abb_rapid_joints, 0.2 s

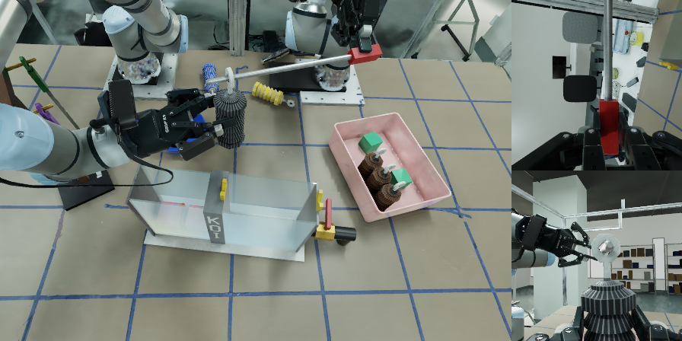R joints 87 -53 59 16 -21 157, 540 -15 423, -28 95 15, 96 28 2, 52. L joints -103 -66 -127 -7 108 -281, 459 214 494, 94 10 -34, -33 -11 -94, 20. Camera 874 6 796, -50 7 -87, 2 100 7
T_ROB_R: MoveAbsJ [87.3,-52.9,59.5,15.6,-20.9,157.3], vmax, fine, tool0;
T_ROB_R: g_MoveTo 51.6;
T_ROB_L: MoveAbsJ [-103.3,-66.0,-127.1,-7.2,107.9,-281.0], vmax, fine, tool0;
T_ROB_L: g_MoveTo 20.4;

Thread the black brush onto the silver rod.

T_ROB_R: MoveAbsJ [89.3,-52.8,59.4,16.6,-19.3,156.4], vmax, fine, tool0;
T_ROB_R: g_MoveTo 12.1;
T_ROB_L: g_MoveTo 0.5;
